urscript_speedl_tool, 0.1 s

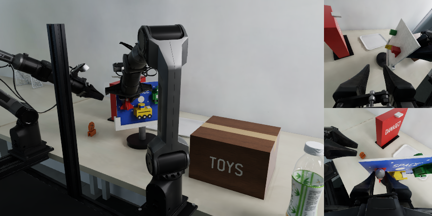R -131 290 986, -22 71 67, 95 0 31, 27. L -252 297 1049, 78 53 33, 48 -18 -86, 38. Camera 491, 0 31 95, 100 0 0

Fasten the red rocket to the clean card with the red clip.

speedl(in_tool([0.019, -0.006, 0.021, -0.31, -0.04, 0.32]), a=5) # right
rq_move(255) # right
speedl(in_tool([-0.068, -0.073, -0.002, 0.32, 0.08, -0.61]), a=5) # left
rq_move(157) # left
